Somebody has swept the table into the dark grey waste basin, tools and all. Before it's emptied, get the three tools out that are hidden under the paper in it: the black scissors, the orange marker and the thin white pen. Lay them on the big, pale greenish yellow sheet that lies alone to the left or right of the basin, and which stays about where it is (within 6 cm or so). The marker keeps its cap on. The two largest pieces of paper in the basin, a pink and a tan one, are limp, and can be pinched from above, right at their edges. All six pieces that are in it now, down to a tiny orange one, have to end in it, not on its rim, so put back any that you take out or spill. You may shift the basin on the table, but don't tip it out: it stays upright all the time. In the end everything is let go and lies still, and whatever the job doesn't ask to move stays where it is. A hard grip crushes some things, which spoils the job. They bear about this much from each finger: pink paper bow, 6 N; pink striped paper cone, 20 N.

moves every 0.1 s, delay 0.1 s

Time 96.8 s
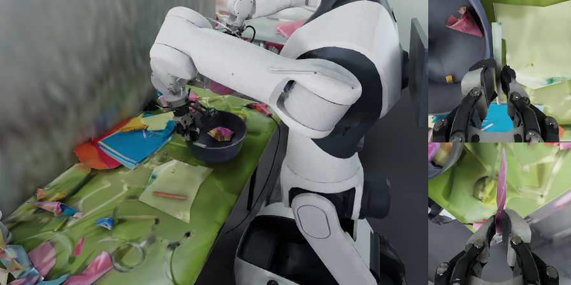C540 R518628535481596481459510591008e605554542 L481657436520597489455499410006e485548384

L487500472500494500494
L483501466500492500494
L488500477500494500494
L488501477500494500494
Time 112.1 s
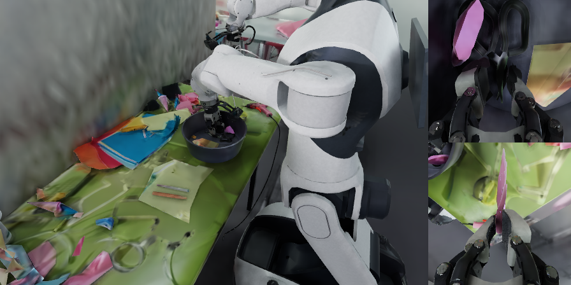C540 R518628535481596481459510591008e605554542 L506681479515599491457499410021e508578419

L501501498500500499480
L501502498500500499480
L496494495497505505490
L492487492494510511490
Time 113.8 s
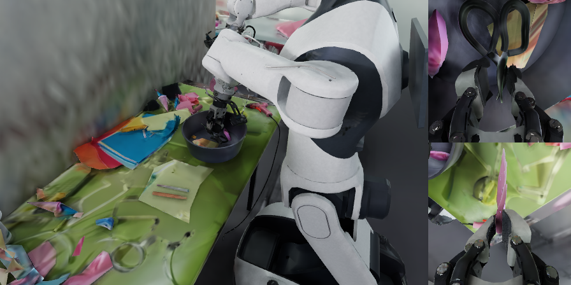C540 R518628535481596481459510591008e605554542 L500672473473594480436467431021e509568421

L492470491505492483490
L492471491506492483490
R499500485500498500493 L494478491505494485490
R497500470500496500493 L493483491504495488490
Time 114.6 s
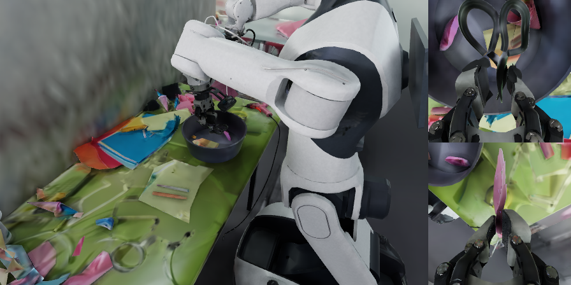C540 R517628520482596480453510588008e601552541 L495657463513599489443499418021e492558402

R497500463500494500493 L478495470500493499490
R498500464500494500493 L478499470500494500490
R498500465500494500493 L478502469500494500490
R498500476500496500493 L485501480500496500490
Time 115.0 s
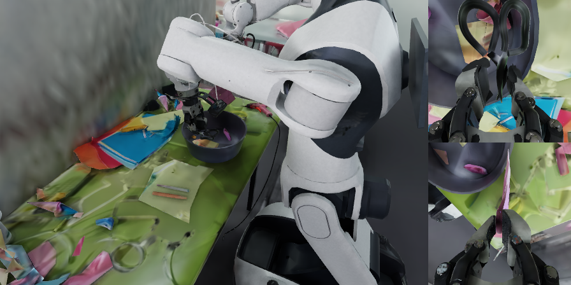C540 R515628504484596479445509583008e595548540 L486656450515598491452499412021e486553391

R498500476500496500493 L484501480500495500490e497490487
R498500470500496500493 L482501475500495500490e497488484
R498500464500494500493 L475501468499494501490
R498501475500496500493e486501497 L483501478500495501490
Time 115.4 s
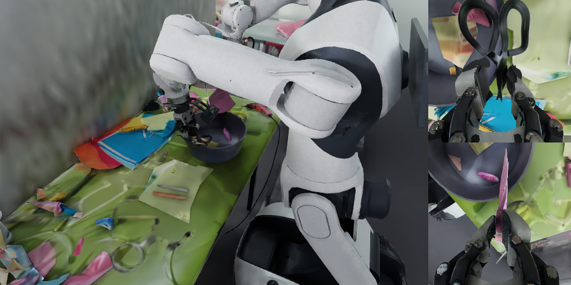C540 R514628495485596478441509580008e590547538 L480656442516598492458499409021e484551385

R498501475500496500493e485503497 L484502480500495501490
R498501470500495499493 L482503475500494500490
R499500464500494499493 L477504470500493500490
R499500476500496500493 L484503479500495500490e499495489
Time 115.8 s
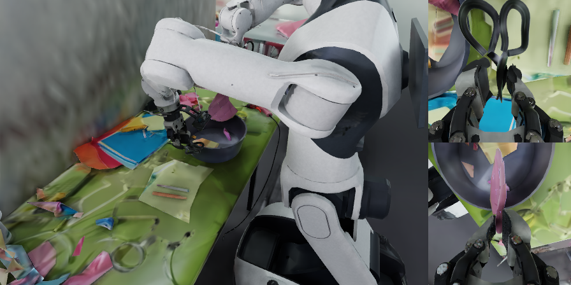C540 R513628484487596477437509577008e583546536 L473658432516598493466499406021e482551377

R499507478499496500493 L486511482500496500490e499500494
R498515475499496500493 L484520481500497501490
R498518472500495500493 L483526477500496501490
R500511483500497500493e485508496 L490517485
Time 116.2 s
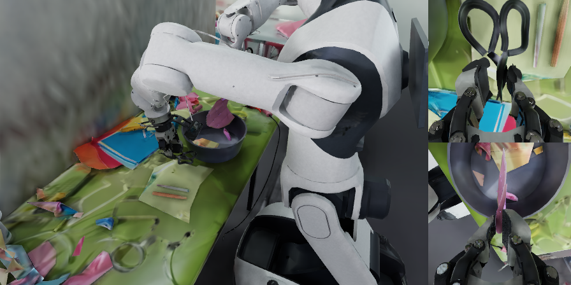C540 R512631474488596476432510573008e576546533 L467663425516599494471499404021e481552373

R500517492e491513500 L496521493
R500526497 L498530499
R501532498 L501538499
R501522499 L501526499
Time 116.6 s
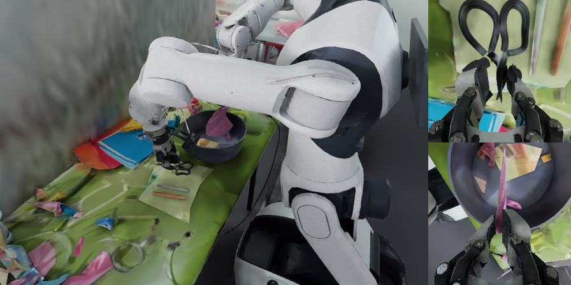C540 R511641470488596475431509572008e570551532 L465675422516599495473500404021e480559373

R498524502 L501517499
R494531504 L499513501
R496531504e491521500 L499512501
R492530506e491522500 L499506500500500500514
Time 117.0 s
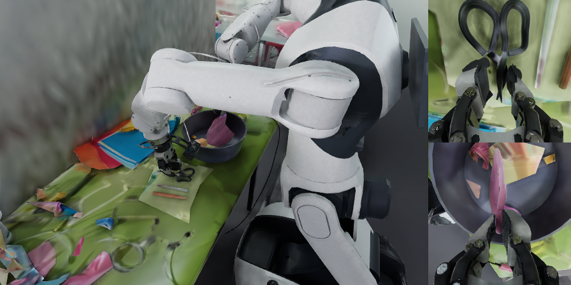C540 R510650471488596476431509572008e568555532 L465680422516599495473499404021e480564375

R487531508 L499502500500500500514
R489526508 L500500500500501500512
R490522508 L500485500
R488522508 L500470500
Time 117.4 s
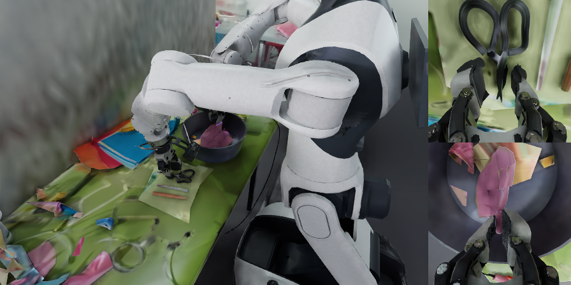C540 R505660474488596475431510572008e564562531 L465681422517598495473499404033e480564375

R489522509 L497466501
R489521508 L498465501499500497517
R488522509 L499463501498500494517
R489520508e494518496 L496466501498500495511
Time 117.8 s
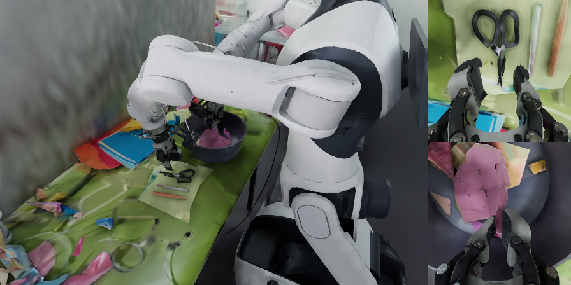C540 R500669478488596475431510572008e561567529 L466667421521598493473499404043e481556373

R494512505501500499524e498513499 L496466501498500494522
R499504500500500499524 L497464501498500493520
R499500499500500500519 L495466502498500494513
R500485499500500500505 L496481501
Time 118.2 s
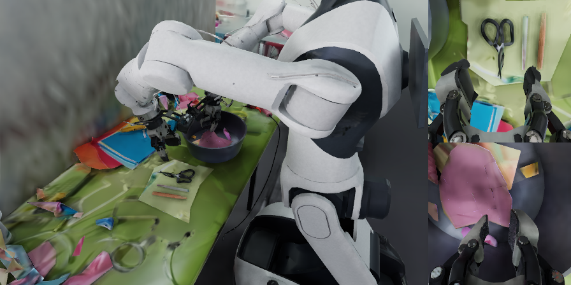C540 R498673479489596476431510572029e560570529 L466653421532594490473499404067e482551375

R500470499 L496495501
R498461500
R498476501
R498476498496501505518
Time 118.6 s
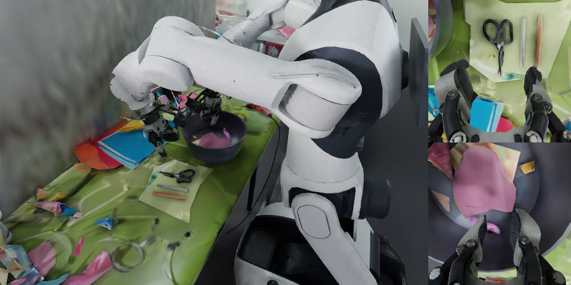C540 R498662479489596476431510572032e563566530 L465650422533594490473499404068e482550376

R501472495493501508518
R499470496493501509512
R500482498496500505500e516502509
R500486498497500504521e513504508
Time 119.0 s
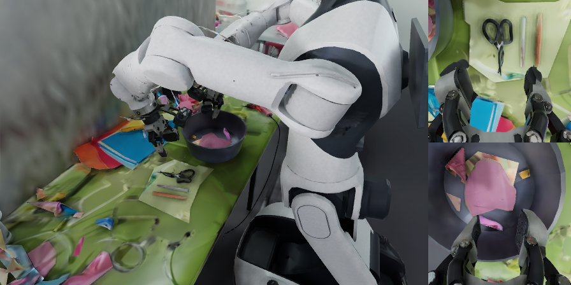C540 R498652478479593469431509572049e570563535 L465650422533594490473499404068e482550376

R501486496496500504520
R500486496496501504513
R499488498496501504500
R500490498497500503500 Le502495504
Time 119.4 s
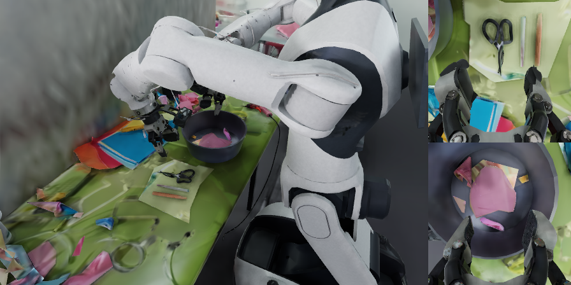C540 R498648476475590465431509572069e574564537 L465650422533594490473499404068e482549376

R500492499498500503500 Le502495504
R500492498498500503500
R500493499
R499493499498500502500
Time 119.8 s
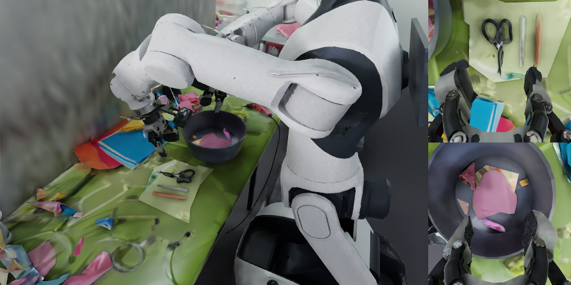C540 R498645476472588462431509571069e577564538 L465650422533594489472498404068e483549377

R499493498
R500496499
R500498499
hold
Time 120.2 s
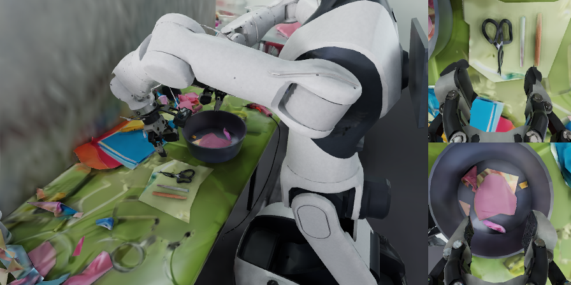C540 R498643475471587460430509571069e578563538 L465650421533594489473499404068e483549377

hold
hold
hold
hold
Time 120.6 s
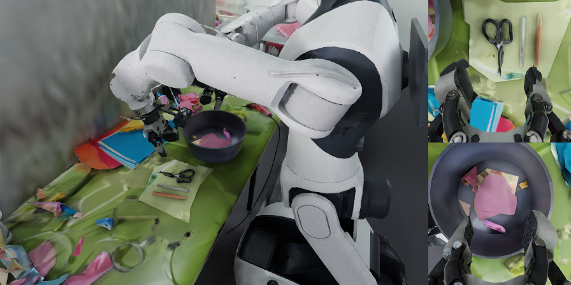C540 R498643475471587460430509571069e578563538 L465650422533594489473499404068e483549377

hold
hold
hold
hold
